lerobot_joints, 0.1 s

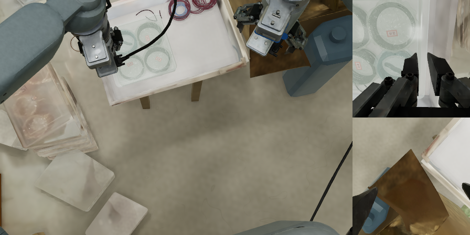R joints 75 48 -113 104 27 5 -67, 431 -231 486, 0 0 -100, 70 72 0, 100. L joints -42 -63 90 -83 3 -34 60, 533 88 386, 6 -6 -100, -1 100 -6, 13. Camera 139 45 1330, 22 -6 -97, -29 -96 0
{"right_j1.pos": 74.6, "right_j2.pos": 48.4, "right_j3.pos": -113.2, "right_j4.pos": 104.5, "right_j5.pos": 27.5, "right_j6.pos": 5.2, "right_j7.pos": -67.1, "right_grip.pos": 99, "left_j1.pos": -41.6, "left_j2.pos": -62.9, "left_j3.pos": 89.6, "left_j4.pos": -82.9, "left_j5.pos": 3.4, "left_j6.pos": -34.4, "left_j7.pos": 59.5, "left_grip.pos": 13}

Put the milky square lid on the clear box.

{"right_j1.pos": 74.6, "right_j2.pos": 48.4, "right_j3.pos": -113.3, "right_j4.pos": 104.5, "right_j5.pos": 27.5, "right_j6.pos": 5.2, "right_j7.pos": -67.1, "right_grip.pos": 100, "left_j1.pos": -40.9, "left_j2.pos": -63.5, "left_j3.pos": 89.7, "left_j4.pos": -82.3, "left_j5.pos": 3.8, "left_j6.pos": -34.2, "left_j7.pos": 59.1, "left_grip.pos": 0}
